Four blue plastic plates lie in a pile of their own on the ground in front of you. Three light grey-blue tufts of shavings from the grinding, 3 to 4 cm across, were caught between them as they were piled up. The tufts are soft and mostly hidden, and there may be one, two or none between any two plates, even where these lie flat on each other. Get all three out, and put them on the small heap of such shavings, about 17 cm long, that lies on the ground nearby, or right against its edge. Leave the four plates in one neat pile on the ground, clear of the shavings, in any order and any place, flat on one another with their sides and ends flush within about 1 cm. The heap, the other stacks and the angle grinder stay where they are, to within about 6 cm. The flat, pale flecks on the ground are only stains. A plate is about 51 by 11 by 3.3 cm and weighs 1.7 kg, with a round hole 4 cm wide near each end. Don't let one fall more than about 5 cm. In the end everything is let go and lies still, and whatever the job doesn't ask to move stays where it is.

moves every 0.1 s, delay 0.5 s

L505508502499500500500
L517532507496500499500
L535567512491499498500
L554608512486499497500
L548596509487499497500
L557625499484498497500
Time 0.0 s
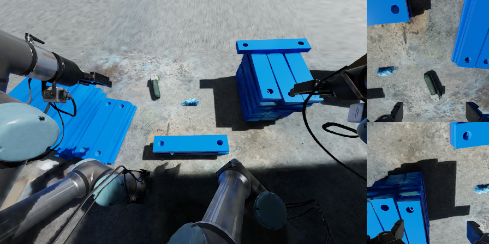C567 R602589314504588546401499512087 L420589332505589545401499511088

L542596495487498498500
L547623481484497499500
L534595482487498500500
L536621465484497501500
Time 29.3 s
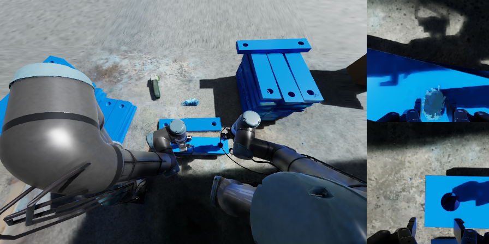C567 R568695303500600500400500502056 L491710302500600500402500479039

L500504499
L500504499
L501504499
L501503499
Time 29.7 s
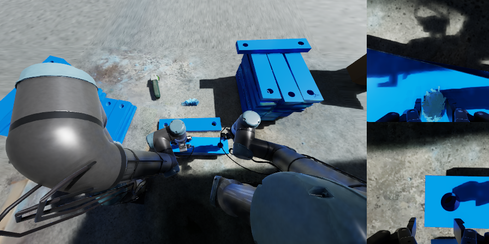C567 R568695303500600500400500502056 L491711302500600500402500479039

L501502499
hold
hold
hold
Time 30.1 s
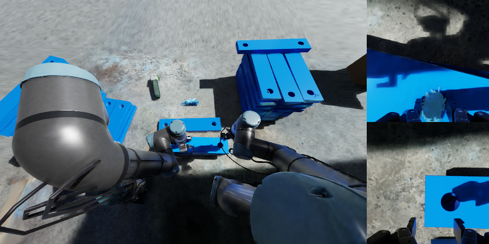C567 R568695303500600500400500502056 L491712302500600500402500480039

L500501500
L500502500
hold
hold
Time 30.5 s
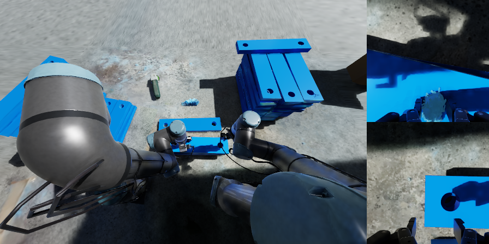C567 R568695303500600500400500502056 L492712302500600500402500480039

hold
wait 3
L500501500
hold
hold
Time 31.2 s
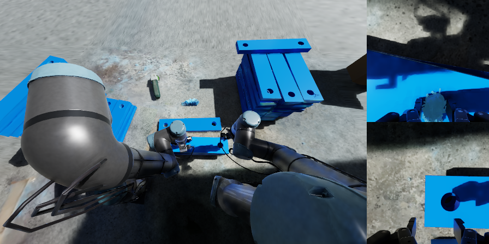C567 R568695303500600500400500502056 L492713302500600500402500480039

hold
hold
hold
hold
L500501500
hold
hold
hold
hold
hold
L500501500
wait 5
L499499500
L499498500
L499498500
L499498500
hold
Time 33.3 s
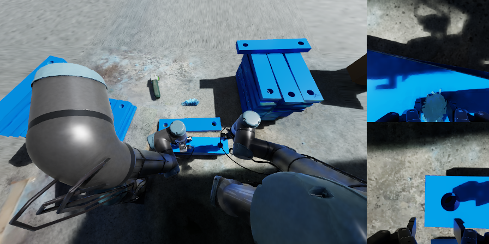C567 R568695303500600500400500502056 L492713302500600500402500480039

hold
hold
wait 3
L500499500
hold
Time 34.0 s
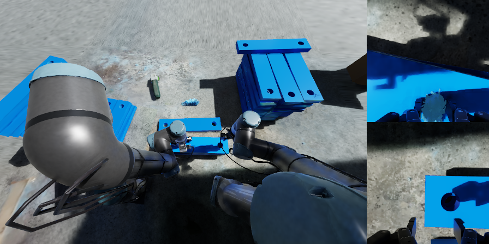C567 R568695303500600500400500502056 L491713302500600500402500480039

hold
hold
hold
hold
L501501500
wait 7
L500500500500500500472
L500500500500500500472
L499500500500500500472
hold
L499500500500500500482
L499500500500500501489
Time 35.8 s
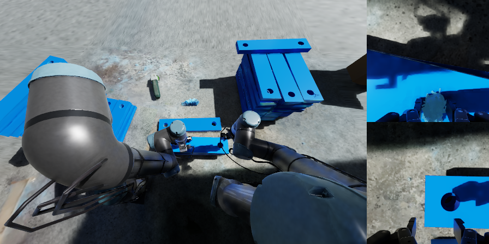C567 R568695303500600500400500502056 L492713302500600500402500480039

L499500500500500501489
L499500500500500501489
hold
hold
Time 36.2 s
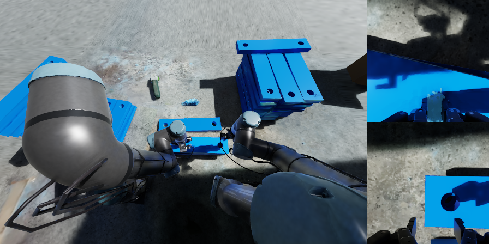C567 R568695303500600500400500502056 L492713302500600500402500480022

hold
hold
L501492500
L501484500
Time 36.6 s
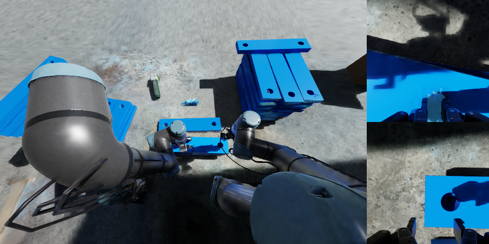C567 R568695303500600500400500502056 L491713302499600500402499480022

L503471512
L504460524
L504465524
L502474520
L501484512
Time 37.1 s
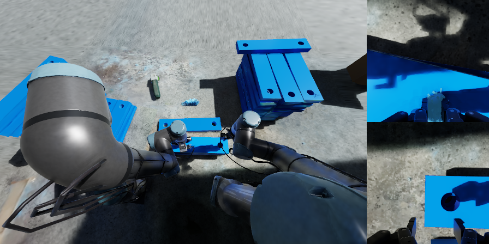C567 R568695303500600500400500502056 L491712302499600500402499480021

L500492507
L499496503
L499499502
hold
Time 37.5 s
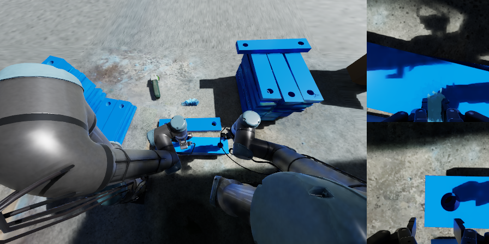C567 R568695303500600500400500502056 L493704306499600500402499480021

hold
hold
hold
hold
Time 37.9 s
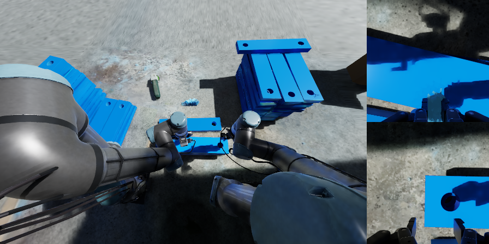C567 R568695303500600500400500502056 L493702308499600500402499480021

L503501503
L510501513
L521502529
L534504550
L544507572
L550511594
L551517614500501500490
L538515593
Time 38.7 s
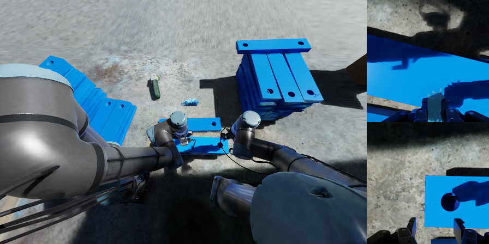C567 R568695303500600500400500502056 L493702309500600500402500480021

L533519604
L526524614
L519530628500501500490
L512525604
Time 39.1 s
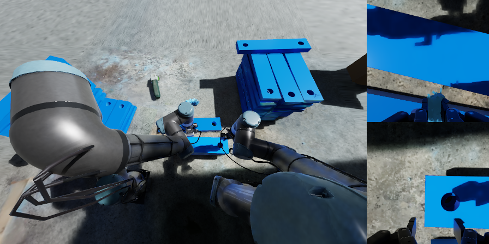C567 R568695303500600500400500502056 L503703324500600500402500480021

L503529608
L494532607500501500490
L487534608
L481534603
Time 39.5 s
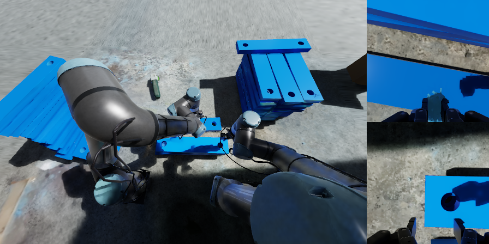C567 R568695303500600500400500502056 L513709354500600500402500481021

L479531588500501500490
L481524566
L487516543
L492510525
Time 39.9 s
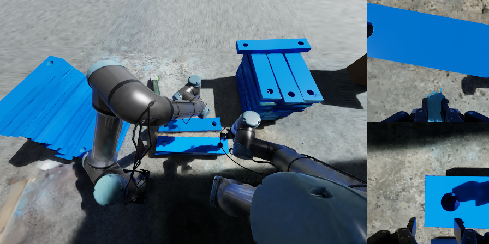C567 R568695303500600500400500502056 L514715377500600500402500481021

L496505513
L498503506
L499501502
hold
